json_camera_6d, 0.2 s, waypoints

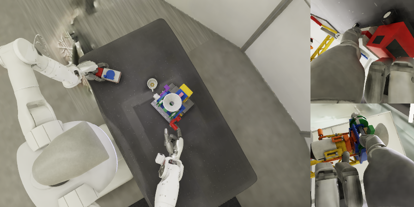R 65 123 1092, -51 -86 -7, -56 39 -74, 34, tips -50 -76 196, -46 -116 195, -23 -77 97, -4 -81 91, 15 -88 82. L -313 -180 1329, 57 29 77, 27 -95 15, 66, tips -52 61 200, -52 141 199, -21 75 100, -1 76 94, 18 83 84. Camera 1322, 0 -16 -99
{"right": {"position": [0.065, 0.123, 1.092], "rotation": [-0.658, 0.336, 0.674, -0.556, 0.387, -0.736], "gripper": 0.034, "thumb": [-0.050, -0.076, 0.196], "index": [-0.046, -0.116, 0.195], "middle": [-0.023, -0.077, 0.097], "ring": [-0.004, -0.081, 0.091], "little": [0.015, -0.088, 0.082]}, "left": {"position": [-0.313, -0.180, 1.329], "rotation": [-0.772, -0.124, 0.623, 0.273, -0.950, 0.149], "gripper": 0.066, "thumb": [-0.052, 0.061, 0.200], "index": [-0.052, 0.141, 0.199], "middle": [-0.021, 0.075, 0.100], "ring": [-0.001, 0.076, 0.094], "little": [0.018, 0.083, 0.084]}}

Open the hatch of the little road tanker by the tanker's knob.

{"right": {"position": [0.026, 0.096, 1.113], "rotation": [-0.486, 0.493, 0.722, -0.595, 0.419, -0.686], "gripper": 0.036, "thumb": [-0.049, -0.076, 0.196], "index": [-0.045, -0.115, 0.195], "middle": [-0.023, -0.077, 0.097], "ring": [-0.004, -0.081, 0.091], "little": [0.015, -0.088, 0.082]}, "left": {"position": [-0.314, -0.180, 1.326], "rotation": [-0.773, -0.122, 0.623, 0.271, -0.951, 0.150], "gripper": 0.023, "thumb": [-0.052, 0.061, 0.200], "index": [-0.052, 0.141, 0.199], "middle": [-0.021, 0.075, 0.100], "ring": [-0.001, 0.076, 0.094], "little": [0.018, 0.083, 0.084]}}
